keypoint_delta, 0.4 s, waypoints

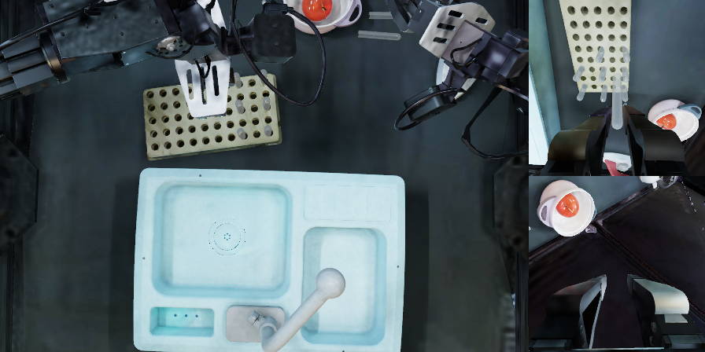R 159 630 251, -63 48 61, -68 -72 -13, 24. L -57 701 170, 20 98 2, -11 0 99, 8. Camera 875, 0 100 4, 100 0 0

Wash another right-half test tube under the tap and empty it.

R514524503541571422556576497 L453565507490501492489502508
